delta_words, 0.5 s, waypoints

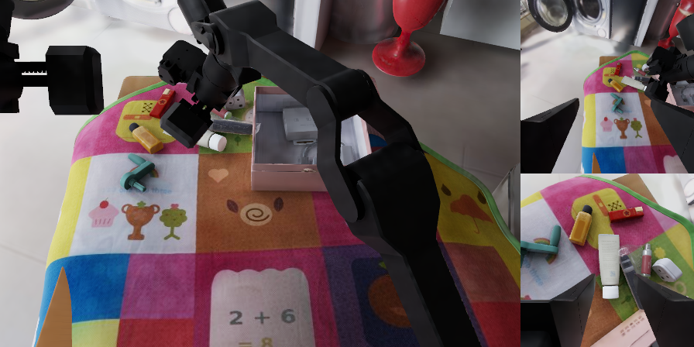R -98 484 529, -34 87 36, 52 -15 84, 45. L -242 293 362, 0 66 75, 100 0 0, 86. Camera 572, 0 78 63, 100 0 0

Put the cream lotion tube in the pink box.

R right 5 down 61 away 3 tipaway 4 tipright 3 open 1 L right 0 tipaway 0
